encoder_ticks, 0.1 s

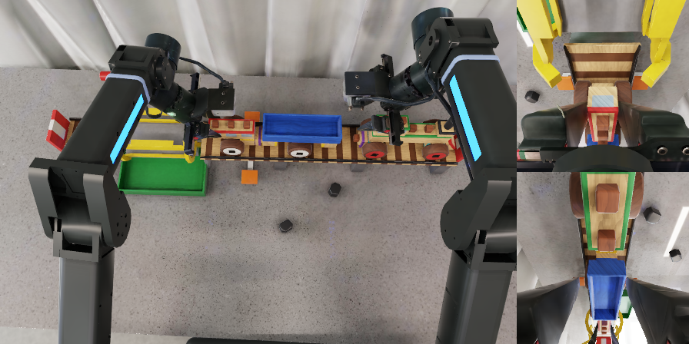R joints -2 143 131 -76 -26 -90, 490 -195 190, 3 43 -90, -100 4 -1, 48. L joints -8 152 132 -66 31 84, 499 93 130, -3 -52 -85, 100 -5 0, 31. Camera 150 3 845, 33 1 -94, -1 -100 -1
2020,3676,3534,1179,1752,1026,48,1959,3775,3549,1292,2396,3009,31

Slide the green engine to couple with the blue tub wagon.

1981,3668,3551,1145,1794,983,47,1959,3775,3549,1291,2397,3009,0
